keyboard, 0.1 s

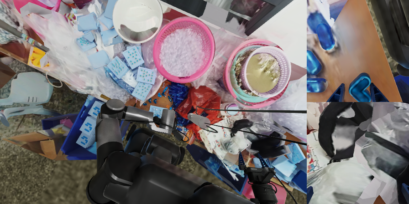R 562 840 -258, 8 60 80, 100 -2 -9, 101. L 108 978 -104, 18 97 -18, -71 0 -70, 27. Camera 993, 0 100 6, 100 0 0

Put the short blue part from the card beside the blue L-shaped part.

L> r6 x1
